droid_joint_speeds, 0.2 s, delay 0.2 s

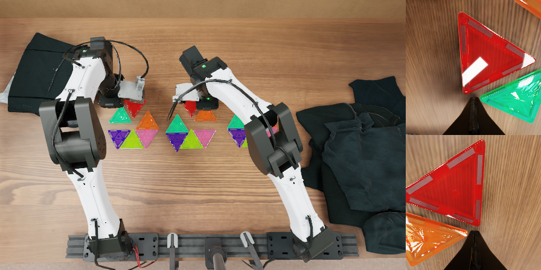R joints 33 142 118 -57 6 -59, 446 11 14, 19 -1 -98, 98 1 19, 3. L joints 5 133 102 -59 0 95, 442 295 13, 2 0 -100, -100 -1 -2, 3. Camera 26 28 899, 32 0 -95, -1 -100 0

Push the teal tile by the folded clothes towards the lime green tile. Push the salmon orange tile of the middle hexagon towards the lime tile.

[-0.01, -0.03, -0.05, 0.02, -0.02, 0.02, 0.96, -0.01, -0.03, -0.04, 0.00, 0.00, -0.01, 0.97]
